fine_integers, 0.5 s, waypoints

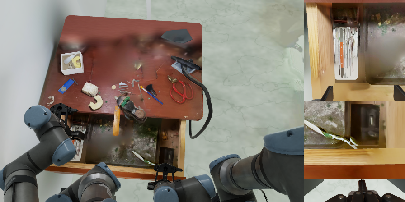R 108 -37 -44, 18 -1 -98, -5 -100 0, 0. L 278 367 40, 0 0 -100, -3 -100 0, 88. Camera 74 8 1012, 37 1 -93, 3 -100 0
10825,-3705,-4360,31264,-733,2789,20,27759,36698,4010,-31407,513,8,8760

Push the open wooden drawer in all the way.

21032,-4211,-4956,31280,-749,2789,0,27731,36659,4007,-31401,531,8,8760
